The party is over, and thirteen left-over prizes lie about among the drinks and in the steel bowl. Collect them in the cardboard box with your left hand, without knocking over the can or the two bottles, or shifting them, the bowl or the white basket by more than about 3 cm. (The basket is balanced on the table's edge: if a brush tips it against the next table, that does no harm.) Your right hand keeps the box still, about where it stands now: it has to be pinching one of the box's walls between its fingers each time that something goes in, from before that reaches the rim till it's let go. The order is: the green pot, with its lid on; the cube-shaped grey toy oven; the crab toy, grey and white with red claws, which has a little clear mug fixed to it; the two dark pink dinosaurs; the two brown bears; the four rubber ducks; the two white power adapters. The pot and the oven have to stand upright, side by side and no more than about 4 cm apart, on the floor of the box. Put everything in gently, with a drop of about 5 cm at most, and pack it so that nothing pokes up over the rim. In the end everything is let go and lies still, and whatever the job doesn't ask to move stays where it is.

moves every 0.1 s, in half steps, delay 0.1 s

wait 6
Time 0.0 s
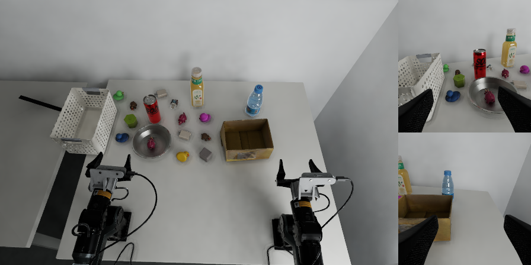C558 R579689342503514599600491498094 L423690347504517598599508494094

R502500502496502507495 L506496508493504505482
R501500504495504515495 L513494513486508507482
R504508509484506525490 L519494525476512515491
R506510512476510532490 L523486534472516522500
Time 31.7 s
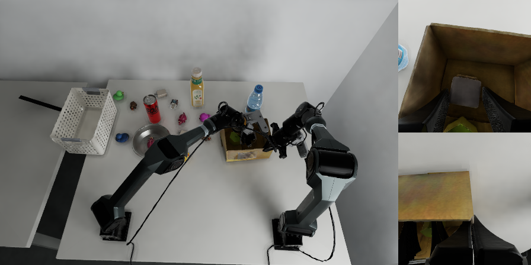C558 R560714363459591497506499400003 L550722386550585516526503404050

R497500495 L494490499
R497500495 L494490499
R499500496 L488482497496498501500
R499498496 L484474496
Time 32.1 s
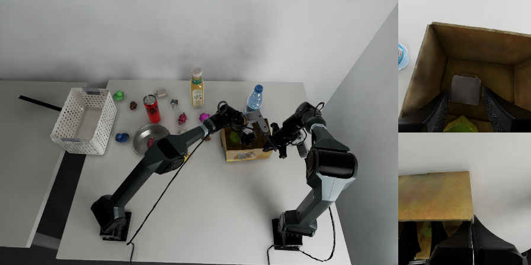C558 R560714363459591497506499400003 L549722386550585515526502404050

R499498494 L473460492497496505500
R499500494 L463448490496494507500
R499500496 L451438491494492509500
R497498495 L442436493494492509500
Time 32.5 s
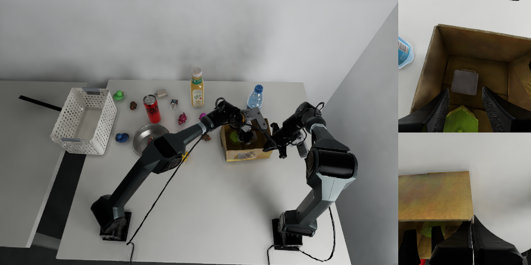C558 R560714363458591497506499400003 L547718385549586515527501404050

R497498493 L431440505494490509500
R499498496 L425446514494490509500
R499500496 L420462527494490509500
R499500496 L416476534493492511500
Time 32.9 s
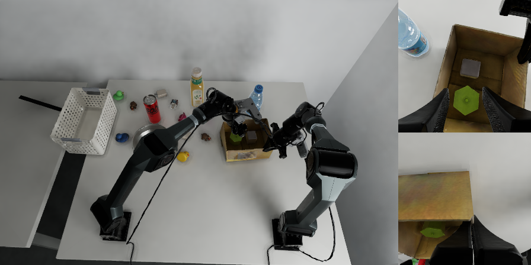C558 R560714363458591497506499400003 L538706386546588515532499405050

R497498495 L417490541491492510500
R499498496 L417500543492494508500
R499500496 L421502542492494506500
R499500494 L423504542495494505500
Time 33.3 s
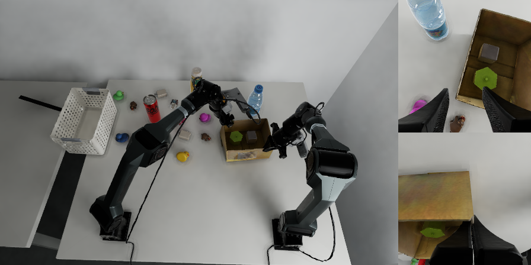C558 R560714363458591497506499400003 L525703393541590514538498407050

R499498496 L424510538493492505520
R499500496 L424516536493492505520
R497498495 L424518536495492505511
R497498495 L424516536497492505500
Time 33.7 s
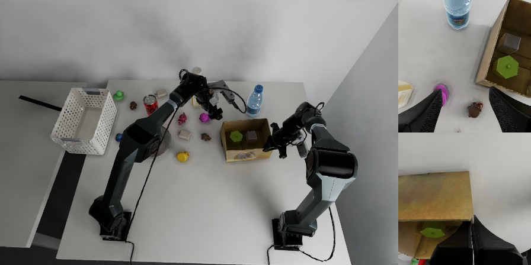C558 R560714363458591497506499400003 L511703403539591516543497410069

R499498496 L424516538497490503500
R499498496 L425516540500490502500
R499498496 L427516541500490502500
R499498496 L427516541500490502500
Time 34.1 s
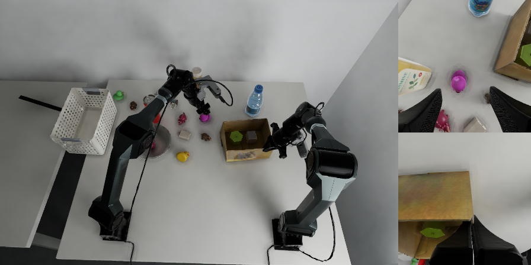C558 R560714363458591497506499400003 L498705411536591518549498413069

R499500494 L427520541500490502500
R497500493 L428524539500490502500
R497498495 L429528541499492504500
R499498496 L431530542497492503500
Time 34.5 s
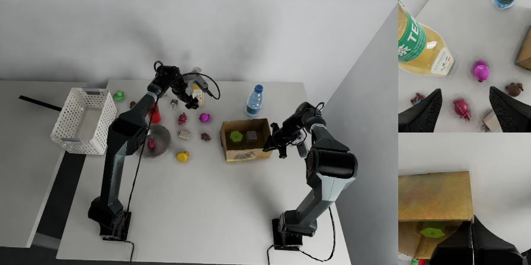C558 R560714363458591497506499400003 L486706419534591523554501416069

R499500494 L431534544497492503500
R499498494 L433536542497492505500
R497500495 L453530524495496503500
R497500495 L465528521495496503500
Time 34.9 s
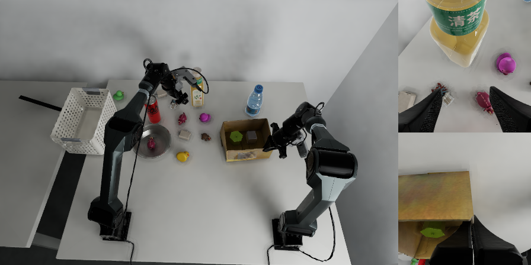C558 R560714363458591497506499400003 L476708426532591526559503419069

R499498496 L469528520495496505500
R499498496 L471528518495498505500
R499498496 L472528514495498505500
R497500495 L478524507495498503500
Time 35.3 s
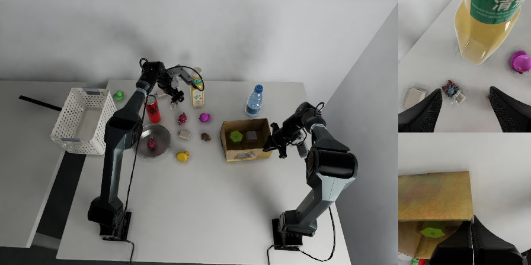C558 R560714363458591497506499400003 L470711432531591528561504421069

R497500495 L480522506
R499500496 L485520505
R499498496 L486520507497498503500
R499498496 L487520505
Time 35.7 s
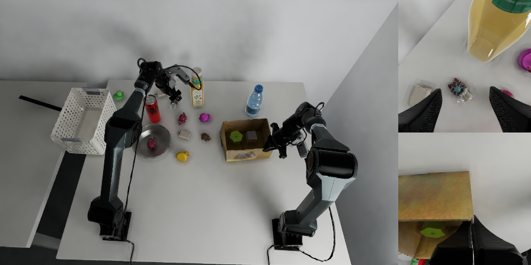C558 R560714363458591497506499400003 L467712434530591528562504422069

R499498494 L487520505
R499498494 L486520507
R499500496 L487518501
R497500495 L491516496
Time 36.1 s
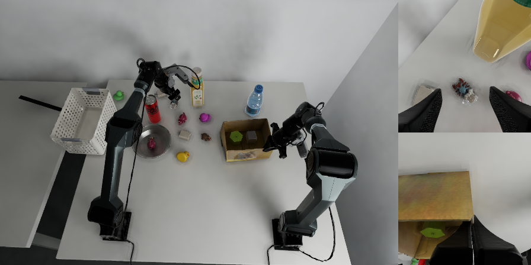C558 R560714363458591497506499400003 L466714436529591529563505422069

R497498495 L495514493
R499498496 L497512493
R499500496 L497512493
R499500496 L498512491
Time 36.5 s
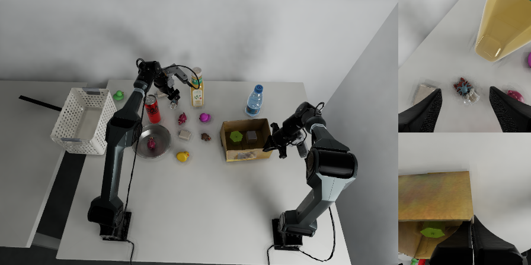C558 R560714363458591497506499400003 L465714436529591529563505422069

R499498496 L497510493
R499498496 L497508495
R499500496 L499506496
R497498493 L498504498
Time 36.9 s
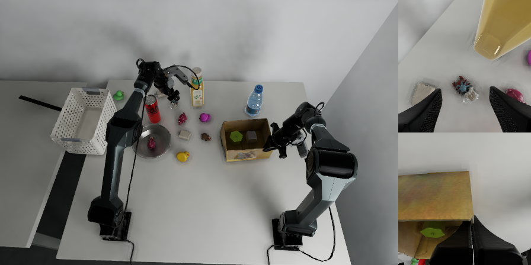C558 R560714363458591497506499400003 L465715436529592527563504422069

R497498495
R499500496
R499500494
R499498494
R497498495
R497500495
R499500496
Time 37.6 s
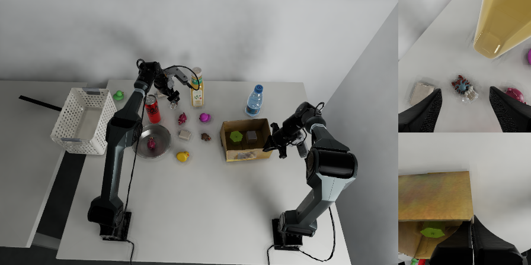C558 R560714363458591497506499400003 L465715435528592527563503422069

R499498496
R499498496
R499498494
R499498496
R499500496
R497500495
R499498496
R499500496
R499500496
R499498496 L503516505499496496500
R499498496 L506534508495492493500
R497498495 L510548510492488490500
R497498495 L512556511491488488500
R499500496 L511552513493488486500
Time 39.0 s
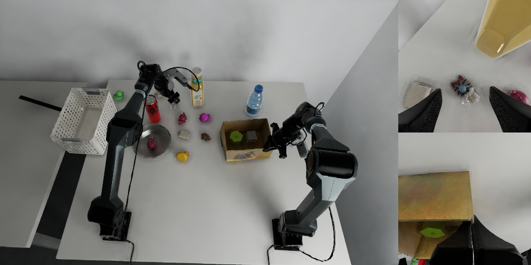C558 R560714363458591497506499400003 L465721436529592525565500424069

R499498496 L511542517497490487500
R499498496 L511532515499490487500
R497498495 L510530510497492487500
R499500496 L509524506496494489500
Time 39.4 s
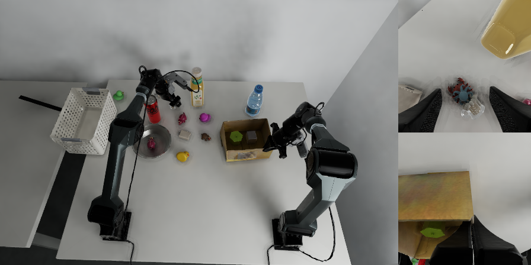C558 R560714363458591497506499400003 L465729437532592524568495427069

R499498496 L508522502496494491500
R499498494 L506514501497496493500
R499498496 L506508501499498494500
R497500493 L506504499499498494460
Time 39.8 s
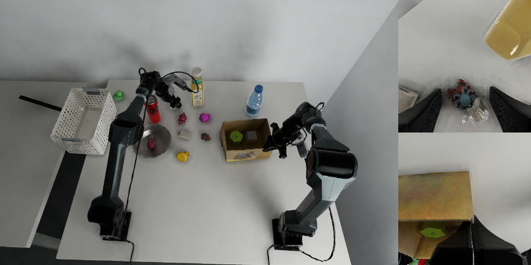C558 R560714363458591497506499400003 L465732437534591523569492428069

R497500493 L506504499499498496460
R499498496 L509502498497498495460
R499498496 L509500496497500495464
R499498494 L509500496497500497466
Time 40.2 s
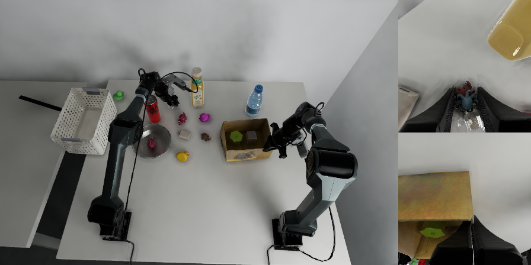C558 R560714363458591497506499400003 L465732438535591524570492429035

R499500494 L507500497498500498466
R497500495 L504500499498500500466
R497498495 L504494493498504502490
R499498496 L504490484495508503490
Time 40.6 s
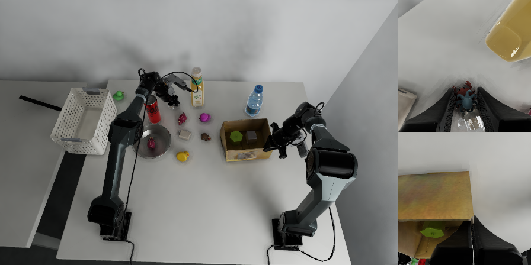C558 R560714363458591497506499400003 L466732438536590523570490429035

R499500496 L513474478499514504490
R499500494 L524458477503520505490
R497500495 L540444470509524504490
R497498495 L554434461512524503490
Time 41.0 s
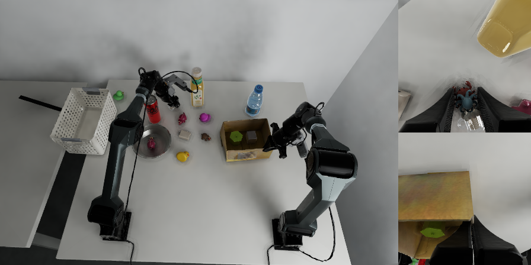C558 R560714363458591497506499400003 L467730435536591519566489426035

R499498496 L559434450510524500490
R499500496 L559438446508524500490
R499500496 L557446439503524497490
R499498496 L555450437501524496490
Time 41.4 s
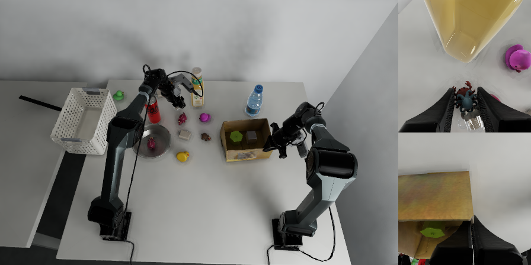C558 R560714363458591497506499400003 L474722428538591517557491419035

R499498496 L559454438499524496490
R499500496 L562456436499526496490
R499498496 L569460440499524496490
R497498495 L574462443501524494490
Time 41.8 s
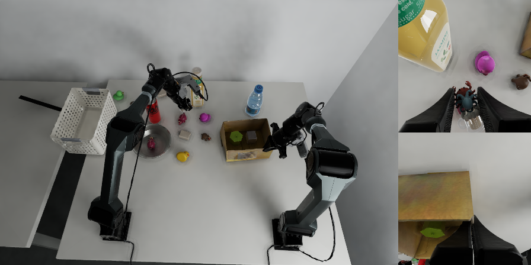C558 R560714363458591497506499400003 L484714418542590512546490412035

R497498495 L577464448502522492490
R499500496 L579466448502522492490
R499500496 L581468449504522493490
R499498496 L583466451506522493490
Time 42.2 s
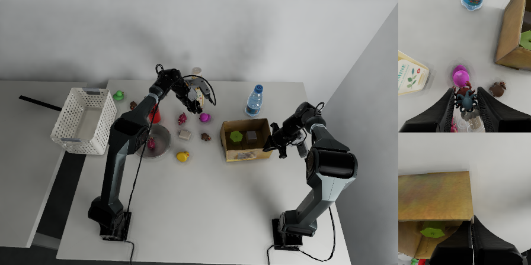C558 R560714363458591497506499400003 L496709410546588507536489407035

R499498496 L582462453508522492490
R499498494 L576464456506520491490
R499500494 L557470466506514493490
R497500495 L548476470505512495490
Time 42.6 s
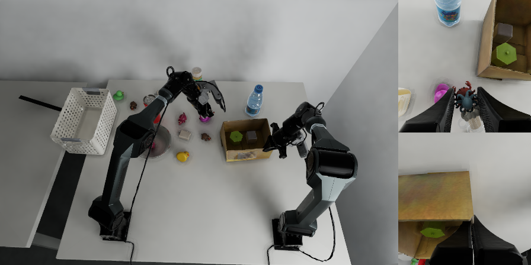C558 R560714363458591497506499400003 L508706403549587504526490404035

R497498495 L543480475505512495490
R499498496 L540480476505510495490
R499500496 L537482480505510495490
R499500494 L533484481503508495490
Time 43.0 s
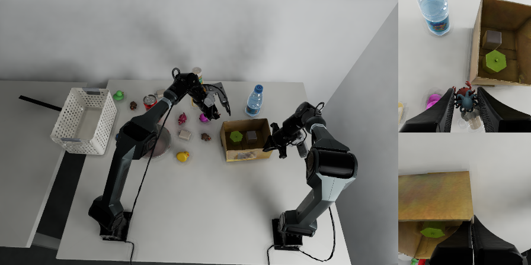C558 R560714363458591497506499400003 L514704400551586503521492403035

R497500495 L525486487503506495490
R497498495 L523488489503506495490
R499498496 L523488489503506497490
R499500496 L525488487503506497490
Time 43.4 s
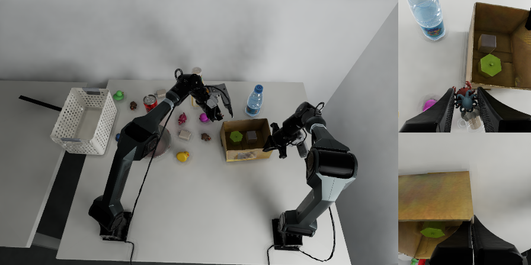C558 R560714363458591497506499400003 L516703398552586503518492402035

R499498496 L526490485503506497490
R499498496 L522496486503506497490
R499498496 L516498491
R499498496 L512500494
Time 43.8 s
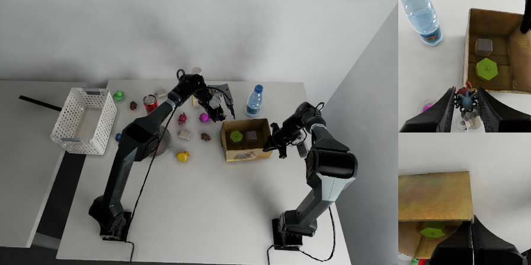C558 R560714363458591497506499400003 L519702397552585502516493402035

R499500494 L509500496
R497498493 L509500498
R497498495 L511496498
R499498496 L509496498
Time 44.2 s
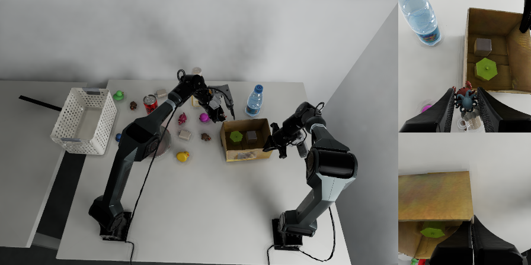C558 R560714363458591497506499400003 L519702396553585502515493401035

R499498496 L506498499
R499500494
R497500495
R497498495
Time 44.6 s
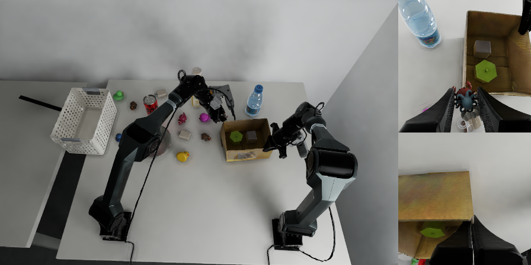C558 R560714363458591497506499400003 L520702396553585502515493401035

R499498496
R499500494
R499500496
R499500496
R497498495
R499500496
R499500496
R499498496
R499498496
R499500496
R499500496
R497498495
R497498495
R499500496
R499500494
R499498496 L517496496500502498490
R499498496 L537494492503504495490
R497498495 L560496481506508491490
R497498495 L575502470504512491490
R499500496 L582510463505514489490
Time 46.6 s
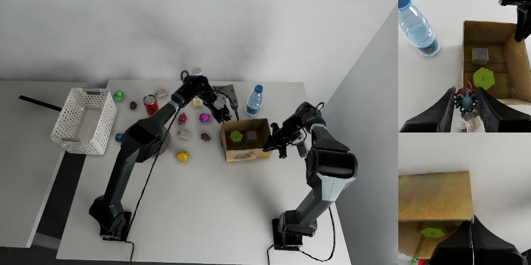C558 R560714363458591497506499400003 L526700395556583503511496401035

R499500496 L585514460505516489490
R499498496 L581522461507516489490
R499498496 L579528460506518491490
R499500494 L570530463506518491490
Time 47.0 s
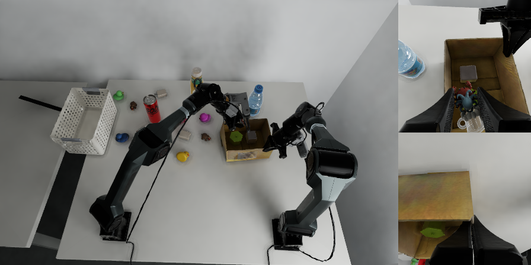C558 R560714363458591497506499400003 L539703388561579500502498400035

R499498496 L566532464506516491490
R499500496 L559530464506516491490
R497500493 L555528465506516493490
R497500495 L550528470506514493490
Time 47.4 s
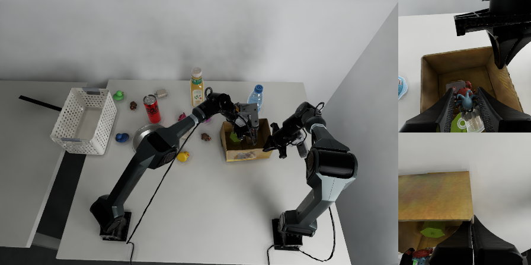C558 R560714363458591497506499400003 L549709381563577495492501400035

R499498496 L547526476506512493490
R499498496 L543524483508510494490
R499498494 L538522488507508495490
R499500496 L532520493505506495490
